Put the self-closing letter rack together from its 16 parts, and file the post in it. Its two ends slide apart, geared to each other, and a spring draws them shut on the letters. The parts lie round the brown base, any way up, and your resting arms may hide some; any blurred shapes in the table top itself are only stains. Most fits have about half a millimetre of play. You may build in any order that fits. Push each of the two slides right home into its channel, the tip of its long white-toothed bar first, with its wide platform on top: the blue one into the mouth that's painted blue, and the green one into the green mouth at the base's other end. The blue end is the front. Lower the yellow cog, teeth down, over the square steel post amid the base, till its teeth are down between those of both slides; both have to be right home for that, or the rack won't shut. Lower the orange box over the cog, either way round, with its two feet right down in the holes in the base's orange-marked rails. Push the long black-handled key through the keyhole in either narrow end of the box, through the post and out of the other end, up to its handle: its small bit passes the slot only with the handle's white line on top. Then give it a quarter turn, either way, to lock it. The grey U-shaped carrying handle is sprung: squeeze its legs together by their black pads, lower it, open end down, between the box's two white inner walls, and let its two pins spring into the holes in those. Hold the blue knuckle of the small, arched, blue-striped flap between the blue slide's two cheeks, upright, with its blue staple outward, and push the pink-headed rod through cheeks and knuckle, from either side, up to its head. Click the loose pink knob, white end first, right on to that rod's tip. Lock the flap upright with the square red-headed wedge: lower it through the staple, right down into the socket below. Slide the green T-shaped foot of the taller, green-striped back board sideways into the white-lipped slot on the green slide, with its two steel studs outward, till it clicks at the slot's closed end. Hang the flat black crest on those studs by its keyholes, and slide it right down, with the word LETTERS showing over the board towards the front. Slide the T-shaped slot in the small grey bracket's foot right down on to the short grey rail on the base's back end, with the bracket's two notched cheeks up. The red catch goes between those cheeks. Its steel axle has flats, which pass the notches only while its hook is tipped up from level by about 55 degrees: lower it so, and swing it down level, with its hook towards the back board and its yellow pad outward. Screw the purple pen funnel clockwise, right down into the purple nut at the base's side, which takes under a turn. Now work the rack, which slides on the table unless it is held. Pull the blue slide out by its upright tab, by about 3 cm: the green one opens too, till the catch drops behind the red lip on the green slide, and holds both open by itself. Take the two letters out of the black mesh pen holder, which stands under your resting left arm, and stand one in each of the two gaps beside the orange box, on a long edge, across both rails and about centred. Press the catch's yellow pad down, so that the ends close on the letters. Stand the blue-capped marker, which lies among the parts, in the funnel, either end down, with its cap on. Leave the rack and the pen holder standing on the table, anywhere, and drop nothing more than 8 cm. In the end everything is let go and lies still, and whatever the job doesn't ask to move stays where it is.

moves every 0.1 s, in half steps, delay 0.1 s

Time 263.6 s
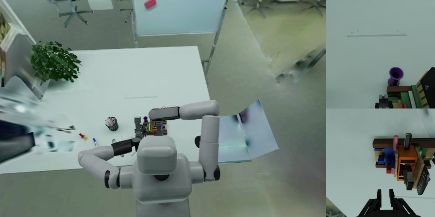C559 R499797400509593536400509503015e559692360 L459826403497564577600499506019e393760321

hold
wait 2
L499500498
L501496496494500500490
L499496492
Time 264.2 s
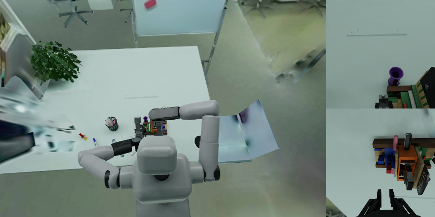C559 R499797400509593536400509503015e559692360 L459826402497566575600499506019e393760321

L500496494
L501498496
hold
hold
